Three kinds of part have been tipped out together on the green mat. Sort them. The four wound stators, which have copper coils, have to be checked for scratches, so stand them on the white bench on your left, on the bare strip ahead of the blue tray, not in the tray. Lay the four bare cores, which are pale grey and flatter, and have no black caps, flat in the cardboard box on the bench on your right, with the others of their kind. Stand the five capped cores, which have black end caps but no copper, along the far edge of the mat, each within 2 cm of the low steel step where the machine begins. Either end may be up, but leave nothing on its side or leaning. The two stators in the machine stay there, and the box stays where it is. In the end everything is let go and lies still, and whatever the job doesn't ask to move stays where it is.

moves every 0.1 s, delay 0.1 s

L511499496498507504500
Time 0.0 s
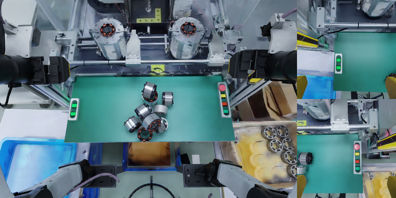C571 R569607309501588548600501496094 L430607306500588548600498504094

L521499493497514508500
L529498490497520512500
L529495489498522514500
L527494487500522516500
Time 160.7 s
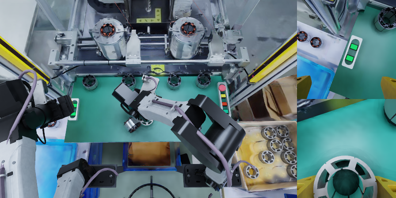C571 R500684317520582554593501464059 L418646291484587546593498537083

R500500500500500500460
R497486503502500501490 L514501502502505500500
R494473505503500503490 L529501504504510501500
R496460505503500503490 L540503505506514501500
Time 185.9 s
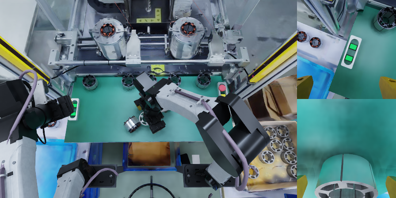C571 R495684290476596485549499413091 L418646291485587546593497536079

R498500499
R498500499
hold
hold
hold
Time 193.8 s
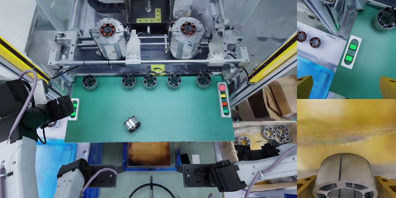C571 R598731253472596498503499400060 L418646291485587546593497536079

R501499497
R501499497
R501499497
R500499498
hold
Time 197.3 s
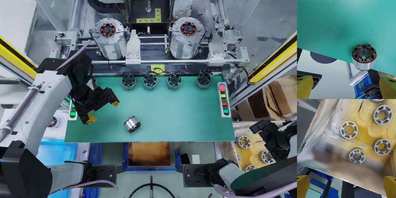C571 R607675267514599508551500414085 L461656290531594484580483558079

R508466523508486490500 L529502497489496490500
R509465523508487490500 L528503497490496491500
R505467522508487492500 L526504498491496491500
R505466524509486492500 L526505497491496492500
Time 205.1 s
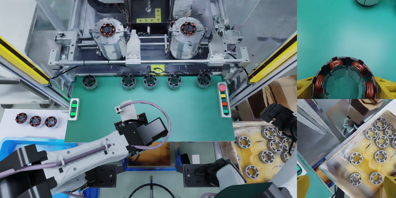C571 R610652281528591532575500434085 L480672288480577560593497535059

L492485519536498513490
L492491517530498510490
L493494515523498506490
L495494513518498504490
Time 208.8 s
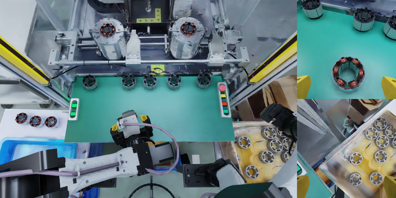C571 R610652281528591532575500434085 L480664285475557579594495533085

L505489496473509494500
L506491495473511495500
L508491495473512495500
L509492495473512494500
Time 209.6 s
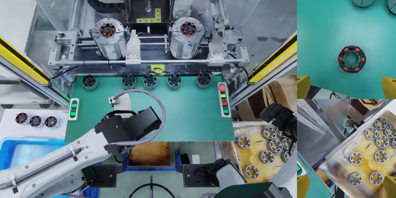C571 R610652281528591532575500434085 L478658284488588546597500525085

L510506500494505496500
L507508501495504497500
L505510501495503498500
L503511500495503499500
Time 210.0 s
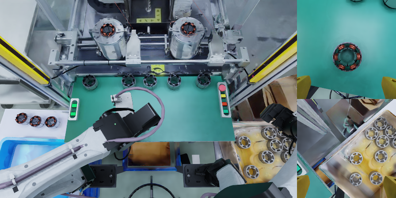C571 R610652281528591532575500434085 L480659285493589544598497522085

L502510498495502499500
L503508498496502499500
L503506498496502499500
L503506498497502499500
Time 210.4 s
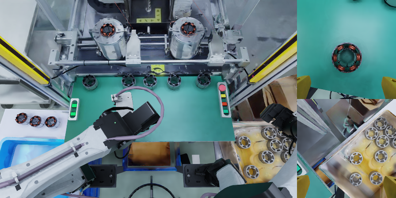C571 R610652281528591532575500434085 L480660286493590543598497521085

L503506498497501499500
L503505498497501499500
L502504498497501500500
L502503499
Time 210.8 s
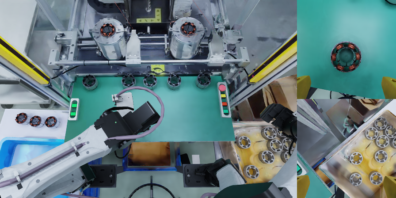C571 R610652281528591532575500434085 L480661285494591541598498520085

hold
hold
hold
hold
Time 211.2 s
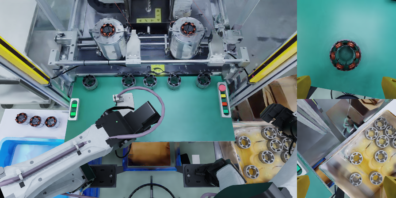C571 R610652281528591532575500434085 L481662285494591540598498520085

L498508505501500499507
L496518508501500499507
L493527508
L492530506499501503500
L494521503499501503500
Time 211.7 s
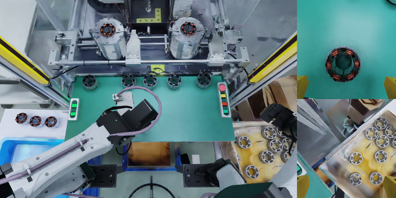C571 R610652281528591532575500434085 L481668289496590542598495521091

L495518501499501503500
L497516503
L497516503
L496513501
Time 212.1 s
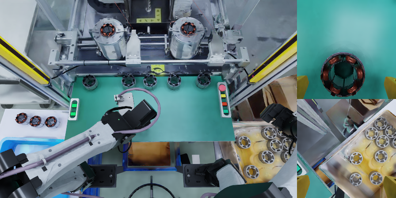C571 R610652281528591532575500434085 L480674290495590542598496520091

L497510501
L497510501
L497510501
L497510500
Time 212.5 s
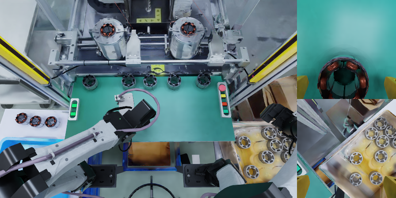C571 R610652281528591532575500434085 L479677291495590542598496520091

L498510500
L498509500
L497506499
L497503498
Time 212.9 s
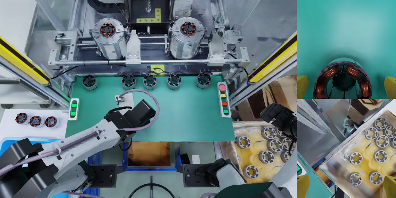C571 R610652281528591532575500434085 L479680292494591542598497520091

L498502498
L499501499
L499501499
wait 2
L500501499499500500460
L500501499499500500460
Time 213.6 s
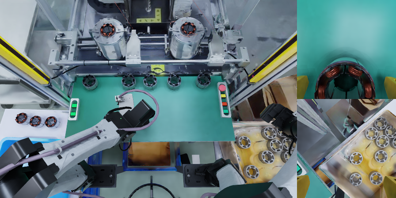C571 R610652281528591532575500434085 L479680292494591542598497520071

L500500500500500500460
L500500500500500500460
L499500500500500500460
L499500500500500500460
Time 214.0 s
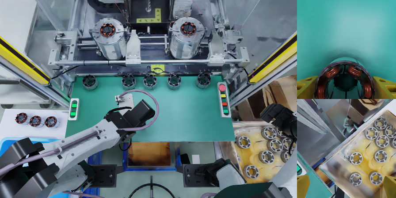C571 R610652281528591532575500434085 L479680292494591542598497520060

L503487503501500498490
L506474506503500497490
L506460507504500496490
L508447511506500495490
L500445519509500493490
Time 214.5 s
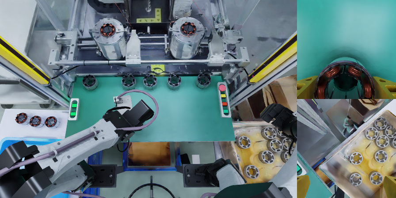C571 R610652281528591532575500434085 L476678288491593536598502520060

L489449522511501492490
L475462517509502495490
L469470513507504498490
L465480507505505500490
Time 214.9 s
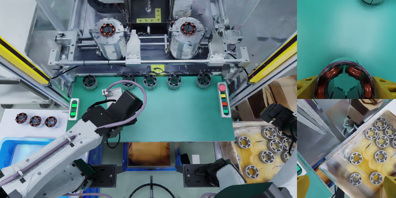C571 R610652281528591532575500434085 L469666293496591541597495522060

L461487502503506502490
L462489500502507502490
L462489501502507502490
L463489502503508501490
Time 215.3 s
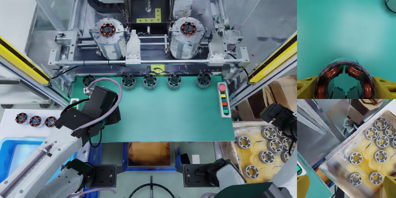C571 R610652281528591532575500434085 L453665292494592539597497523060

L464489503504509501490
L464489504504510500490
L465490505504510500490
L466491505505511500490
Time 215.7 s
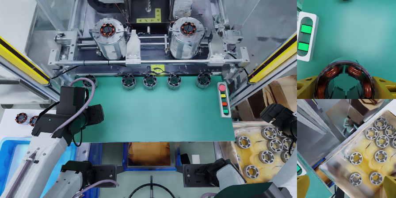C571 R610652281528591532575500434085 L438665291493592538597497523060

L467492506506512500490
L467493508506512501490
L467494509506512501490
L467497508506512501490
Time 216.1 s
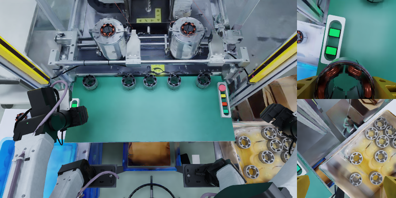C571 R610652281528591532575500434085 L426666290494593538598497522060

L465496510507511501490
L465497512507511501490
L465497513507511501490
L463496516509511502490
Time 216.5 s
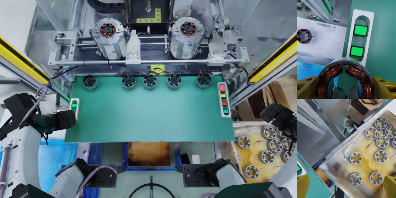C571 R610652281528591532575500434085 L413672288497594535598496519060

L460494519511510503490
L459495521511510504490
L460498520510510504490
L460502519509509503490
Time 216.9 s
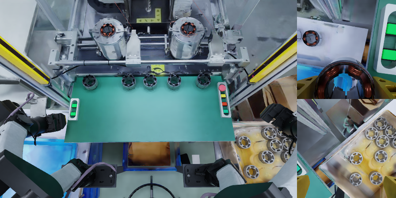C571 R610652281528591532575500434085 L402678287500593536599494515060

L460504519509508503490
L461507519509508504490
L463508519509508504490
L465511518509507503490
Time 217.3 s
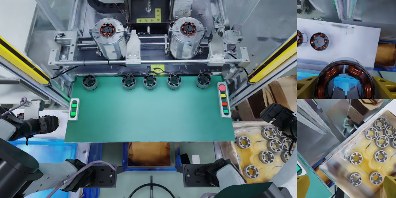C571 R610652281528591532575500434085 L391686288502593537599494511060

L466514518509507503490
L469517518509506503490
L471519518508506503490
L477521517508506502490
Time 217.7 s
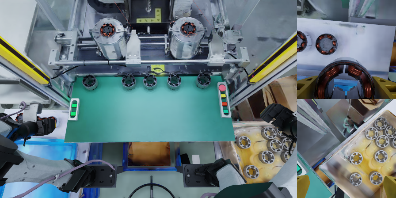C571 R610652281528591532575500434085 L383697288503593538600494507060

L481523517508506502490
L492524516507505503490
L501524515507505503490
L514522513506504502490
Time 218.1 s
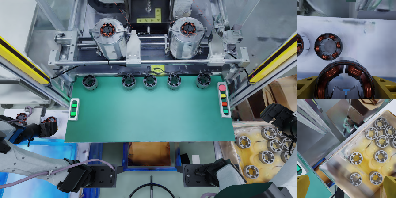C571 R610652281528591532575500434085 L379709289502592539600496503060

L528524509504504499490
L537522509503504498490
L536519509502502498490
L524510509
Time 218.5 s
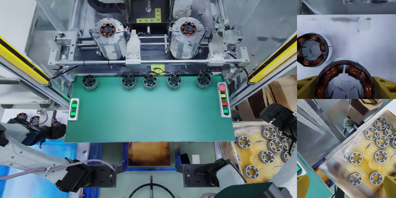C571 R610652281528591532575500434085 L387718289502591540600499499060

L517511508
L511512509503499500490
L511513509
L511508507
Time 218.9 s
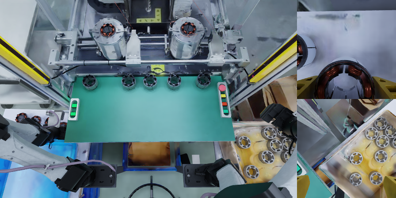C571 R610652281528591532575500434085 L393725289501592540600499499060

L507505508
L501503510503500499490
L500504511503500500490
L499504512503500500490
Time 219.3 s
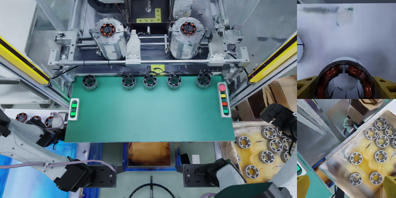C571 R610652281528591532575500434085 L395728287503592539600497499060

L497504514504500500490
L496503514504500500490
L495503515505501501490
L495503515505501501490
